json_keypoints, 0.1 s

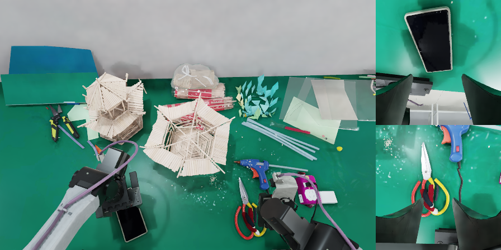R 154 -215 113, 62 4 -78, 3 -100 -3, 50. L 172 227 92, 4 -2 -100, 25 -97 3, 86. Camera 67 39 889, 44 -3 -90, -3 -100 1
{"right": {"points": [79.1, -220.4, 206.9, 152.7, -179.8, 114.3, 155.1, -250.1, 112.2]}, "left": {"points": [166.6, 229.7, 212.1, 185.0, 176.1, 93.9, 158.2, 278.1, 90.6]}}

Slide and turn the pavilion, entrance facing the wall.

{"right": {"points": [105.7, -253.8, 232.9, 174.2, -208.5, 138.6, 183.2, -278.4, 137.9]}, "left": {"points": [168.3, 228.5, 247.5, 185.2, 170.9, 130.6, 178.8, 277.6, 126.1]}}
